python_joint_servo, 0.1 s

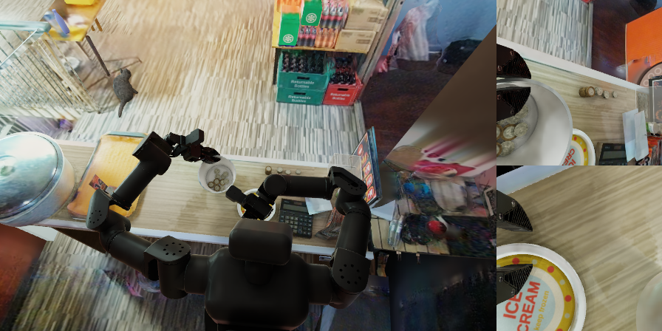R joints -81 -21 90 -111 -139 58 -66, 285 53 31, 11 19 -98, 88 -47 0, 40. L joints -56 64 -47 -103 32 32 -62, 511 202 153, 20 -68 -70, -98 -17 -12, 10. Camera -113 21 1192, 50 3 -87, 8 -100 0
right.servo_j([-1.418, -0.360, 1.577, -1.936, -2.435, 1.021, -1.158])
right.gripper.move(0.040)
left.servo_j([-0.980, 1.117, -0.819, -1.803, 0.559, 0.555, -1.085])
left.gripper.move(0.010)

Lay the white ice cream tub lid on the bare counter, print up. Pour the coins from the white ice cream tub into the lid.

right.servo_j([-1.468, -0.392, 1.552, -1.969, -2.498, 1.037, -1.173])
right.gripper.move(0.050)
left.servo_j([-0.966, 1.128, -0.813, -1.886, 0.550, 0.534, -1.004])
left.gripper.move(0.000)
